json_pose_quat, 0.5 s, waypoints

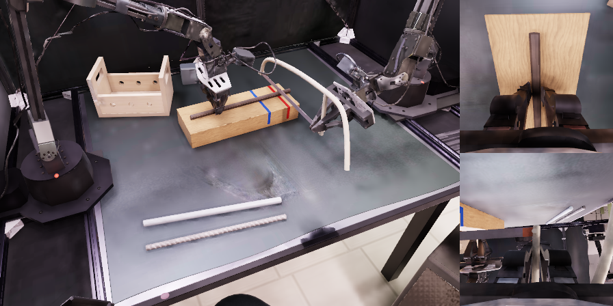R -108 -103 97, 0 93 -37, -100 3 8, 3. L 92 69 64, 0 -14 -99, 100 2 0, 12. Camera -619 305 596, 68 -26 -68, -36 -93 -1
{"right": {"position": [-0.108, -0.103, 0.097], "rotation": [0.379, -0.560, 0.609, 0.413], "gripper": 0.003}, "left": {"position": [0.092, 0.069, 0.064], "rotation": [0.049, 0.699, 0.712, -0.047], "gripper": 0.012}}

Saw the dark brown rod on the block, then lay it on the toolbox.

{"right": {"position": [-0.112, -0.111, 0.084], "rotation": [0.375, -0.592, 0.590, 0.402], "gripper": 0.000}, "left": {"position": [0.094, 0.067, 0.063], "rotation": [0.049, 0.697, 0.714, -0.048], "gripper": 0.000}}
